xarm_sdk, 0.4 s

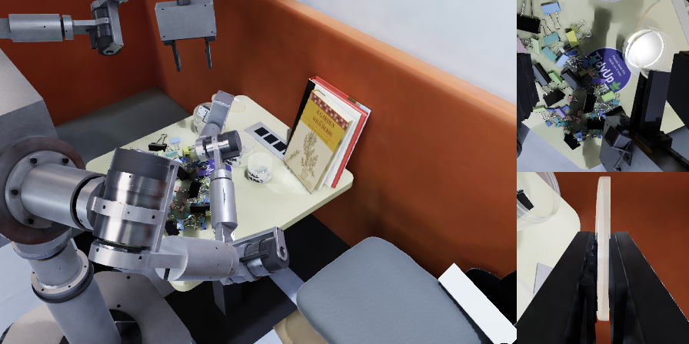R 495 64 174, 67 68 -30, 43 -3 90, 6. L 469 150 284, -1 -11 -99, 82 -56 5, 72. Camera -107 -822 939, 46 56 -69, 77 -64 -1
right.set_servo_cartesian([495.3, 63.9, 173.8, 108.4, -18.3, 129.5])
right.set_gripper_position(69)
left.set_servo_cartesian([469.0, 149.6, 284.4, 177.2, 5.5, 55.3])
left.set_gripper_position(850)

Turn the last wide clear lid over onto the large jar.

right.set_servo_cartesian([496.9, 73.5, 169.9, 110.8, -33.2, 123.6])
right.set_gripper_position(0)
left.set_servo_cartesian([468.9, 148.6, 281.4, 177.3, 5.4, 55.3])
